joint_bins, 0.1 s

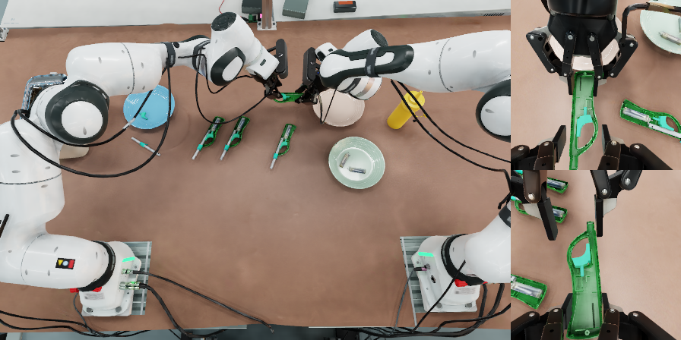R joints 10 39 24 -107 33 158 -87, 574 -105 81, 5 53 -85, 99 -10 0, 37. L joints -6 55 -44 -84 20 142 45, 570 -29 129, 0 -45 -89, -100 2 -1, 46. Camera -40 44 1050, 33 1 -95, -2 -100 -2

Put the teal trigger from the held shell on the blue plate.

128 128 128 128 128 128 128 1 127 130 129 130 128 128 128 133
